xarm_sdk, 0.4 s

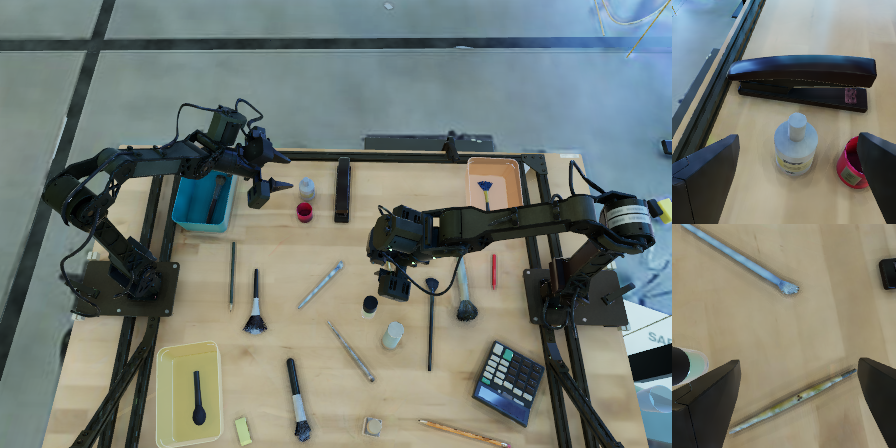R 48 -68 117, 17 42 -89, 98 -19 10, 62. L 254 154 109, 12 -81 -57, -99 -14 0, 63. Camera -297 22 1046, 41 1 -91, 2 -100 0
right.set_servo_cartesian([47.9, -68.0, 117.3, 173.6, -26.5, 81.9])
right.set_gripper_position(664)
left.set_servo_cartesian([254.4, 154.1, 109.3, -179.5, -55.1, -82.2])
left.set_gripper_position(669)

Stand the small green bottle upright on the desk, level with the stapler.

right.set_servo_cartesian([39.1, -66.7, 100.8, 178.5, -28.4, 88.1])
right.set_gripper_position(672)
left.set_servo_cartesian([254.2, 154.0, 109.4, -179.6, -55.1, -82.2])
left.set_gripper_position(675)
